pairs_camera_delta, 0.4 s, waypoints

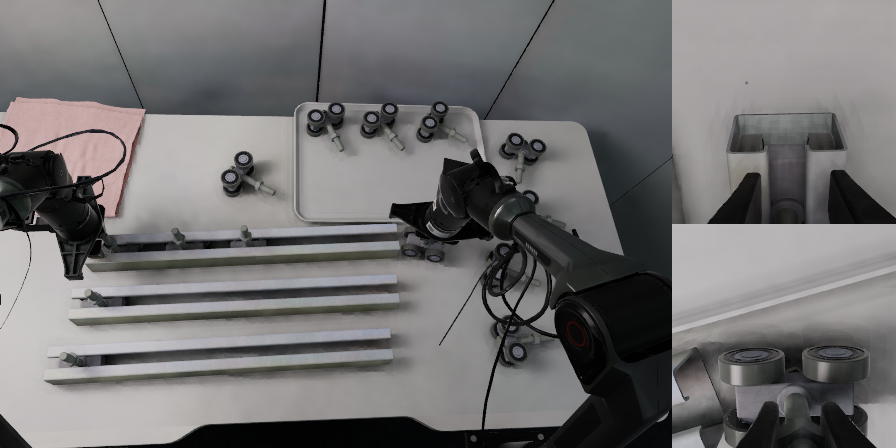R 163 17 863, -5 29 96, 97 23 -2, 18. L -391 32 821, -9 41 91, -9 -91 41, 30. Camera 843, 9 -42 -90

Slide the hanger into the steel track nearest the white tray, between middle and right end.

R: position x=-9 y=-1 z=+0 rotation rx=+0.3 ry=+1.7 rz=+2.7 grip=-3 | L: position x=-1 y=+11 z=+10 rotation rx=-1.5 ry=+0.5 rz=+0.2 grip=+1
